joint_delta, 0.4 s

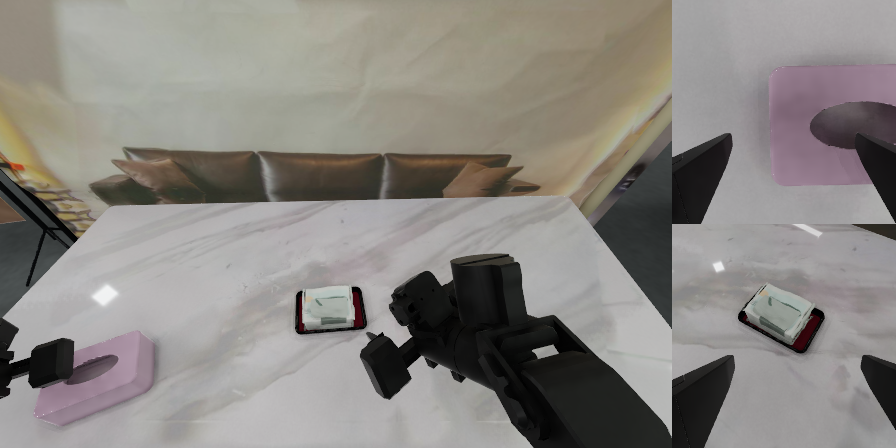R joints 12 78 64 -33 -16 -17, 358 -98 206, 59 41 -70, 57 -82 0, 85. L joints 45 108 86 -51 7 23, 309 506 100, 28 11 -95, 37 -93 0, 85. Camera 157 -10 617, 71 0 -70, -1 -100 -1

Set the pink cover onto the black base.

R500500500500500500501 L498510494513500498499
